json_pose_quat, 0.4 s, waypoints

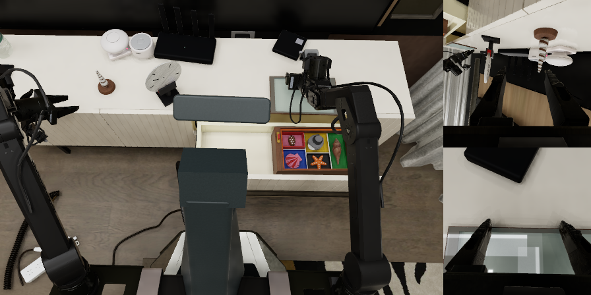R 605 -268 170, 77 0 -64, 0 -100 0, 90. L 431 435 260, 52 -61 -60, 68 72 -14, 49. Camera -5 -12 1069, 36 0 -93, 3 -100 1
{"right": {"position": [0.605, -0.268, 0.170], "rotation": [0.001, -0.905, -0.001, -0.426], "gripper": 0.090}, "left": {"position": [0.431, 0.435, 0.260], "rotation": [0.390, 0.303, 0.841, -0.222], "gripper": 0.049}}

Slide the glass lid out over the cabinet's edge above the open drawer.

{"right": {"position": [0.568, -0.270, 0.164], "rotation": [0.000, -0.911, -0.007, -0.412]}, "left": {"position": [0.432, 0.434, 0.262], "rotation": [0.393, 0.307, 0.839, -0.220], "gripper": 0.050}}
